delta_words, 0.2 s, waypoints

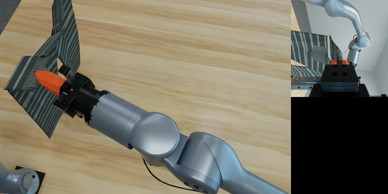R -187 404 209, -85 12 51, -13 -99 3, 12. L -195 383 481, 91 19 36, -23 97 6, 12. Camera 918, 0 92 39, 100 0 0

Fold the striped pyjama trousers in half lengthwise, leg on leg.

R right 4 down 13 near 1 tipaway 0 close 12 L right 5 down 13 near 3 tipaway 0 close 12
